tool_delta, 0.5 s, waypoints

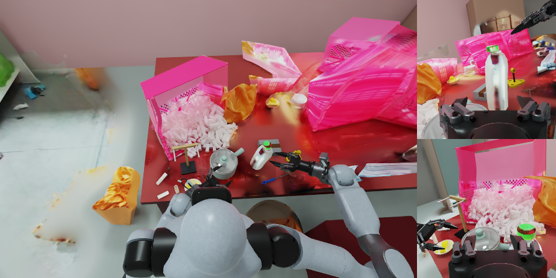R 323 971 552, -79 34 51, 58 13 80, 63. L 103 1080 521, 78 16 61, 59 15 -79, 90. Camera 1256, 0 83 56, 100 0 0

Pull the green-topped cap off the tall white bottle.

R482579523494517486505 L507511584488497504500
